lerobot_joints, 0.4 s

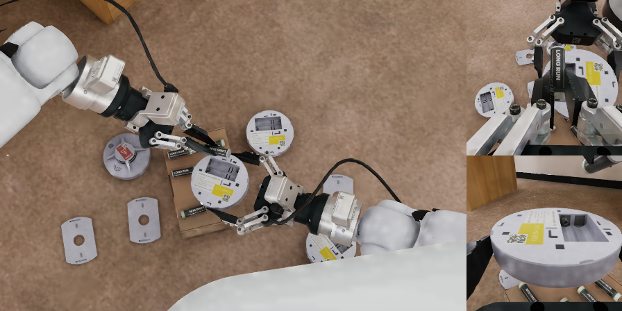R joints -41 47 -47 83 32 32 -5, 365 24 215, 49 85 -17, 87 -50 1, 97. L joints -10 -53 73 -67 -46 -20 66, 401 24 276, -38 -71 -59, -89 46 1, 13. Camera 102 37 1192, 30 -5 -95, -16 -99 0
{"right_j1.pos": -40.6, "right_j2.pos": 46.8, "right_j3.pos": -46.6, "right_j4.pos": 82.9, "right_j5.pos": 31.7, "right_j6.pos": 31.7, "right_j7.pos": -4.6, "right_grip.pos": 99, "left_j1.pos": -9.6, "left_j2.pos": -52.9, "left_j3.pos": 72.6, "left_j4.pos": -67.1, "left_j5.pos": -46.4, "left_j6.pos": -20.3, "left_j7.pos": 66.3, "left_grip.pos": 14}

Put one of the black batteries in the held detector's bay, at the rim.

{"right_j1.pos": -40.6, "right_j2.pos": 46.8, "right_j3.pos": -46.6, "right_j4.pos": 82.9, "right_j5.pos": 31.7, "right_j6.pos": 31.7, "right_j7.pos": -4.6, "right_grip.pos": 57, "left_j1.pos": -7.1, "left_j2.pos": -54.7, "left_j3.pos": 72.1, "left_j4.pos": -64.3, "left_j5.pos": -46.3, "left_j6.pos": -23.6, "left_j7.pos": 66.8, "left_grip.pos": 0}
